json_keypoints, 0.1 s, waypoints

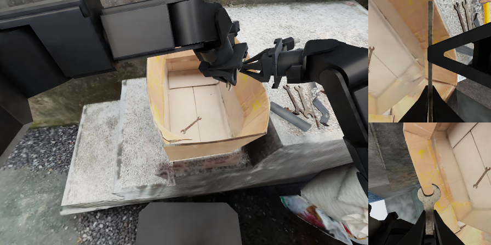R 577 -135 125, 44 76 -48, -24 -41 -88, 11. L 534 -104 116, -2 -52 -85, -43 -77 48, 4. Base. Camera 218 25 437, 50 0 -86, 0 -100 0
{"right": {"points": [524.9, -226.5, 182.0, 580.9, -128.5, 138.2, 573.5, -141.4, 111.0]}, "left": {"points": [535.6, -41.2, 218.0, 528.5, -113.0, 121.4, 538.9, -94.5, 109.9]}, "base": [0.0, 0.0, 0.000]}

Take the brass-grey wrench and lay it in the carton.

{"right": {"points": [525.2, -226.7, 182.2, 582.3, -125.5, 144.5, 571.3, -144.4, 104.6]}, "left": {"points": [535.2, -41.6, 217.7, 528.4, -111.2, 119.7, 537.0, -95.8, 110.2]}, "base": [0.0, 0.0, -0.001]}
